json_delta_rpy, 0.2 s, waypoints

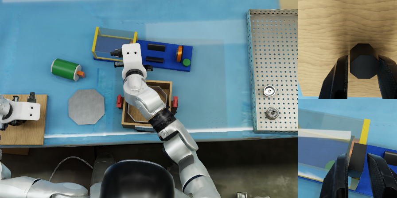R 434 72 83, 85 19 -50, 22 -98 0, 19. L 206 382 29, 0 -1 -100, -99 -10 0, 26. Camera 81 -17 955, 24 2 -97, 10 -99 0

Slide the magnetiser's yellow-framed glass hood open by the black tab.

{"right": {"position": {"x": -9.7, "y": 7.4, "z": 19.7}, "rotation": {"roll": 0.0, "pitch": -1.4, "yaw": 2.0}, "grip": 0.22}, "left": {"grip": 0.00}}
